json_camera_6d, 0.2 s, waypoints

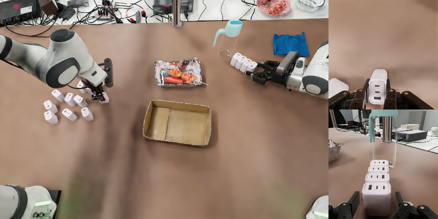R 421 -197 929, -66 -38 65, 68 -67 30, 64. L -283 -63 885, 6 46 89, 16 87 -46, 29. Camera 782, -5 -46 -89
{"right": {"position": [0.421, -0.197, 0.929], "rotation": [-0.319, -0.642, -0.697, 0.680, -0.668, 0.304], "gripper": 0.064}, "left": {"position": [-0.283, -0.063, 0.885], "rotation": [0.986, -0.167, 0.023, 0.159, 0.872, -0.464], "gripper": 0.029}}

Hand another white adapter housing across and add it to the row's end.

{"right": {"position": [0.424, -0.206, 0.902], "rotation": [-0.316, -0.642, -0.698, 0.681, -0.666, 0.304], "gripper": 0.064}, "left": {"position": [-0.286, -0.075, 0.859], "rotation": [0.986, -0.166, 0.022, 0.158, 0.872, -0.463], "gripper": 0.000}}
